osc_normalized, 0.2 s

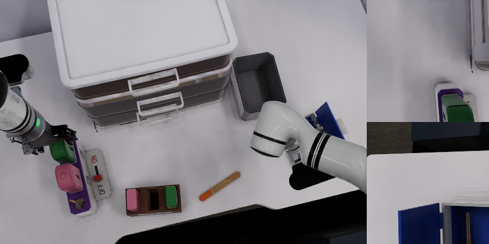R 309 -315 67, 7 -51 -86, -12 85 -51, 17. L 392 249 187, 0 0 -100, 6 -100 0, 56. Camera 159 27 978, 27 -6 -96, -21 -98 0

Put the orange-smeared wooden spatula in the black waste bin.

[-0.005, 0.020, 0.066, 0.000, 0.000, 0.000, 0.44, 0.000, 0.000, 0.000, 0.000, 0.000, 0.000, -0.83]
